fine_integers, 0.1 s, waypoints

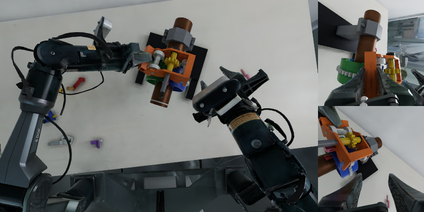R 364 -151 301, 74 14 -66, 51 -76 40, 50. L 441 19 246, 14 -81 -57, 2 -57 82, 20. Camera 296 -17 696, 2 1 -100, -5 -100 -1
36423,-15118,30149,25361,10085,12134,4984,44107,1946,24628,21781,1053,1434,1994

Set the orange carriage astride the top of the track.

36345,-15057,30201,25465,9903,12116,4952,42929,2409,24428,21775,1102,1472,0
